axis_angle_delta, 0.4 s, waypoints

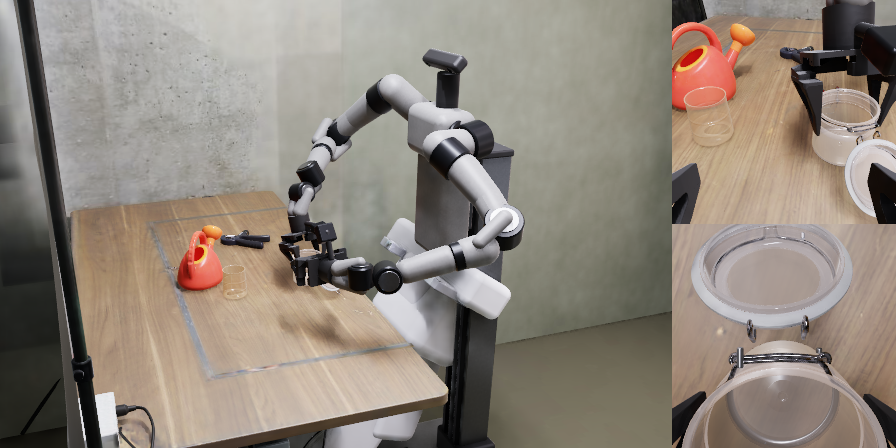R 365 -27 69, -13 29 -95, 94 35 -3, 80. L 420 143 149, 16 -98 -14, -99 -16 1, 89. Camera 940 1687 839, -33 -88 -34, -93 36 0

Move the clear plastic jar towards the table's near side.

right position: 0.3 -6.8 1.6; rotation: 0.04 -0.05 -1.00 24.4; gripper: 7.5
left position: 0.0 0.0 0.0; rotation: -0.77 0.25 -0.59 0.1; gripper: 9.0
